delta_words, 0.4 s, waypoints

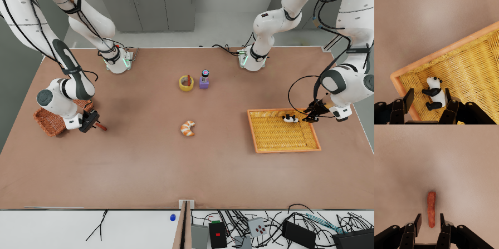R -597 872 310, 0 100 1, -49 1 -87, 38. L 716 835 346, 1 100 1, -39 2 -92, 58. Camera 938, -1 94 33, 100 1 0

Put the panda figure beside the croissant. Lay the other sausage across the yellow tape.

R left 1 up 3 away 2 tipaway 0 open 1 L right 4 down 2 near 10 cw 1 tipleft 1 close 1
